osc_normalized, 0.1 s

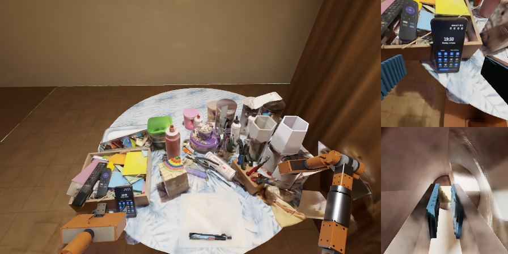R 555 -455 108, 43 3 -90, 7 -100 0, 12. L 340 301 170, 71 4 -70, 5 -100 0, 88. Base. Camera 59 0 852, 73 1 -68, 0 -100 -1

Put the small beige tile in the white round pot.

[0.000, 0.000, 0.000, 0.000, 0.000, 0.000, 1.00, 0.000, 0.000, 0.000, 0.000, 0.000, 0.000, -1.00, 0.000, 0.000, 0.000]
